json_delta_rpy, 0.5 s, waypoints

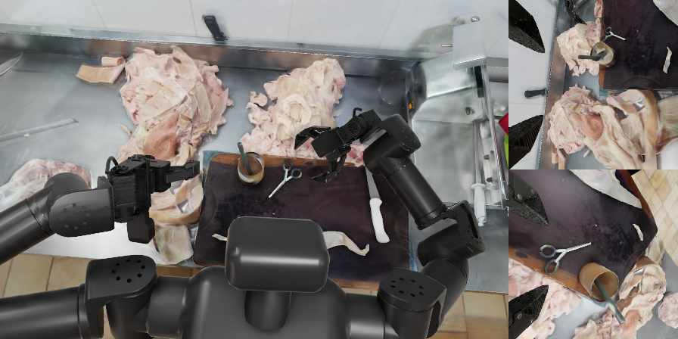R 431 -85 116, -17 53 -83, 81 55 19, 95. L 342 230 328, 62 -18 -77, 9 98 -16, 95. Camera -24 22 1250, 36 2 -93, 8 -100 1

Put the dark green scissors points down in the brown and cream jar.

{"right": {"position": {"x": -9.6, "y": 38.4, "z": -27.4}, "rotation": {"roll": -15.6, "pitch": -1.8, "yaw": 21.2}}, "left": {"position": {"x": 0.2, "y": 0.0, "z": -0.1}, "rotation": {"roll": 0.0, "pitch": 0.0, "yaw": 0.1}}}
